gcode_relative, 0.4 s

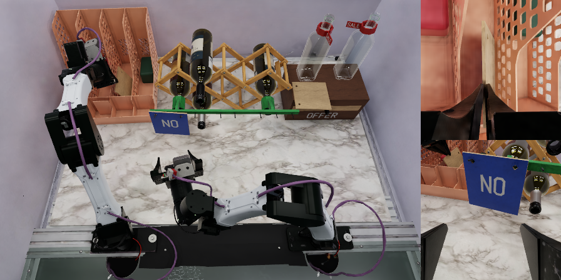R 198 143 187, 96 26 10, 26 -96 0, 85. L 548 388 122, 74 -19 -64, 4 -95 32, 4. Camera -170 42 941, 49 -1 -87, -1 -100 0

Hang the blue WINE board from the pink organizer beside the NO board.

T1 G91 G1 X0.0 Y0.0 Z0.0 A0.0 B0.0 C0.0 S85.8
T2 G91 G1 X-0.1 Y-0.2 Z-0.3 A0.1 B-0.1 C-0.1 S0.0
